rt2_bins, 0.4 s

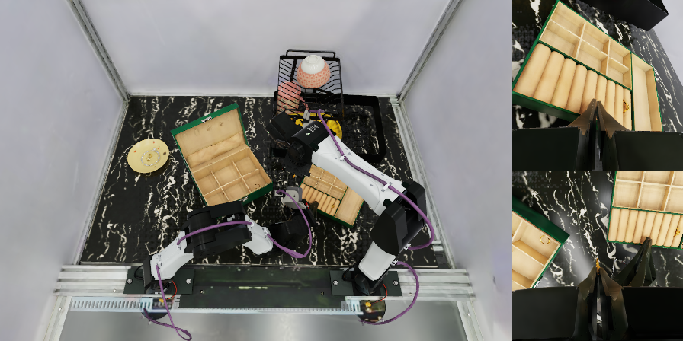R 288 -101 175, 44 -13 -89, -37 -93 -5, 3. L 243 -175 39, 88 -46 -15, -30 -77 57, 0. Camera -164 4 951, 50 2 -86, 1 -100 -1

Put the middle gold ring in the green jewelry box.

0 132 166 115 126 125 133 255 128 128 128 128 128 128 255
